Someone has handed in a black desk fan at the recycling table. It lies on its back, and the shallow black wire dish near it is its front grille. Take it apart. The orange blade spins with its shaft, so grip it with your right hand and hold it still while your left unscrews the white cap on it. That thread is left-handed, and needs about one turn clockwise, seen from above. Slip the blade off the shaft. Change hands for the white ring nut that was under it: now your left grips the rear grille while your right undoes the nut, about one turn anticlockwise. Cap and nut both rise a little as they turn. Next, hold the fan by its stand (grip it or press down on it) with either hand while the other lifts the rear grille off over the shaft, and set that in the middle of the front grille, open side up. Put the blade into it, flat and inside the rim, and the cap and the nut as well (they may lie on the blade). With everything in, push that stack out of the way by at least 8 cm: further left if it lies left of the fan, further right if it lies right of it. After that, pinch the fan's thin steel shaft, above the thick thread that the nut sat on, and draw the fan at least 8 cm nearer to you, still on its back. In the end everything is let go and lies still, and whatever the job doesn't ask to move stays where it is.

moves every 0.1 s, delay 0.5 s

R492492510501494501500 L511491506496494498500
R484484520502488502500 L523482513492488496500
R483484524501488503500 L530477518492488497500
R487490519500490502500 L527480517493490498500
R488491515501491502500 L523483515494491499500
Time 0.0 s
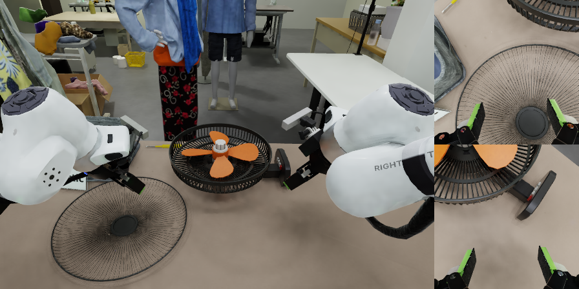C534 R558611382479585549578484560088e609501260 L449618380519587545585509447088e402502263

R492494510500494502500 L515487510496494499500
R491495513500493501500 L516487511496493499495
R487495518501490501500 L520487512495490498495
R485494519501491502500 L523484513494491499500
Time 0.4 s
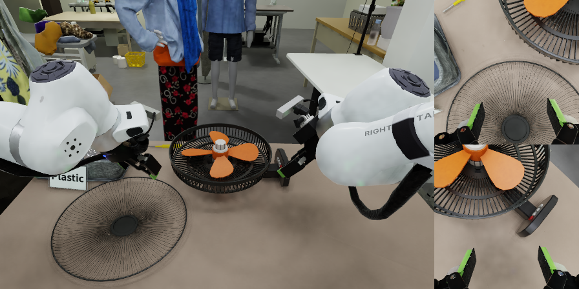C534 R552605390469583547568484572088e611501265 L460610386516591539593499462088e405502266

R484498522501489503500 L522487514493489499493
R482500524502487503500 L522490515492486498493
R478502530502486503500 L529491517492485499488
R478506530502486502500 L529493518492485500493
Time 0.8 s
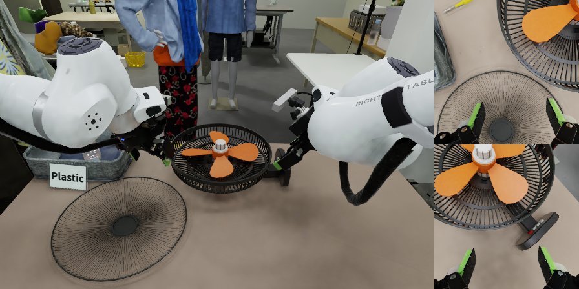C534 R549603394464582544560485578088e610501270 L466605389515593535596495472084e408502270

R480508527502485503500 L528496518492485500488
R482507526502485504500 L529498518492485499493
R486506521501486503500 L529501518493484500488
R488505517502486503500 L529503517493484501493
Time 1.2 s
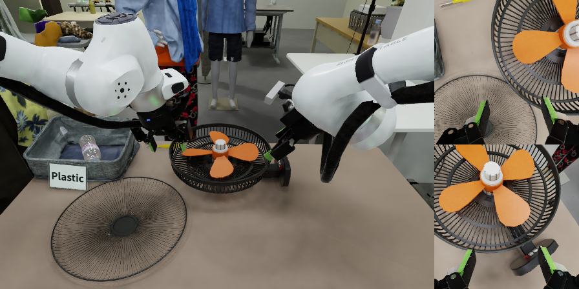C534 R540602404453579538544484588088e602503280 L478599396512596526599490494074e412505281

R493502509501492502500 L529503517493485501493
R498500504 L526502517493486501500
R499498499 L516501512496491501500
R499498499 L513500509497493502500
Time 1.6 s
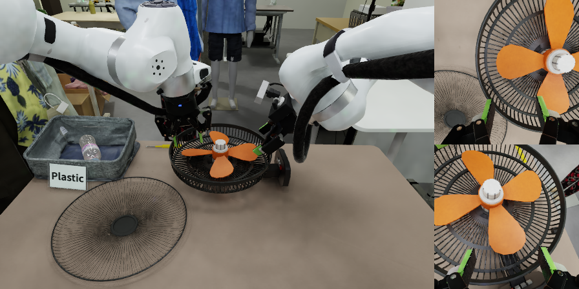C534 R533606414443577528524483596088e592508290 L490599403508598517598489519059e419511294

L512500507497492501500
L513501508497492501500
L511502507497494501500
L506499504498496501500
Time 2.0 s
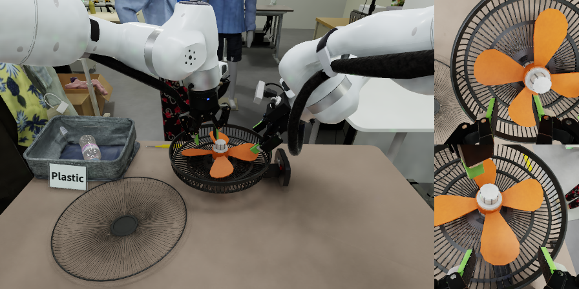C534 R531607416439576525518483597088e589510294 L500601409504600509592493538052e427519306

L506498504498495501500
L505500504498494501500
L507501504497494501500
L507500504497494501500
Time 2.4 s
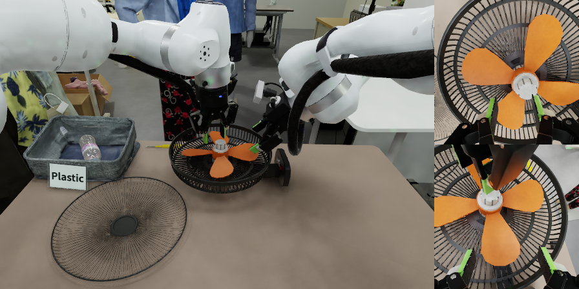C534 R531607416439576525518483597088e589510294 L505602411503600506588495547052e431524311

L507499504498494501500
L505499503499496501500
L502499501499475500500
L499499500500452500500
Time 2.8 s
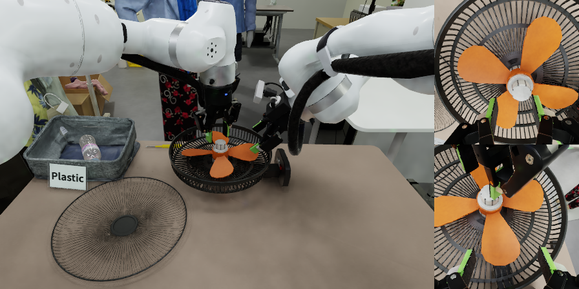C534 R531607416439576525518483597088e590510294 L507602412501600502584498554052e434529315

L500499499500447500500
L502499498501446500500
L501499499500448500500
L500500499500469500500
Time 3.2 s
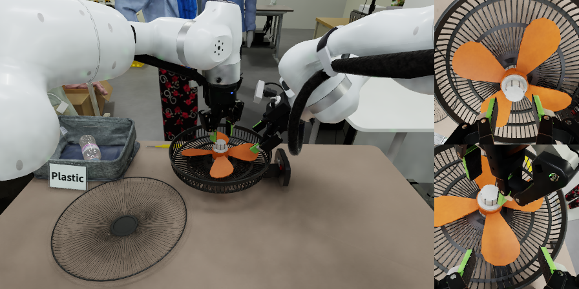C534 R531607416439576525518483597088e590510294 L509602414500600499570501572052e437533317

L500499499500469500500
L500499500500476500500
L501499499501494500500
hold
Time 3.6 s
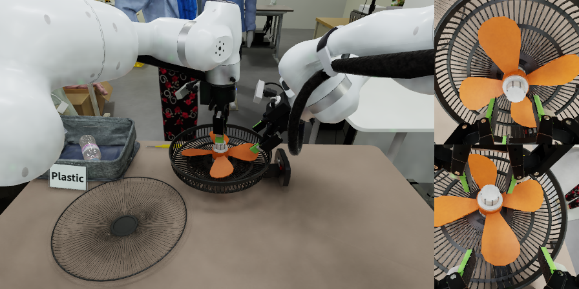C534 R531607416439576525518483597088e590510294 L509602414500600500506500600052e439533316

hold
hold
hold
hold
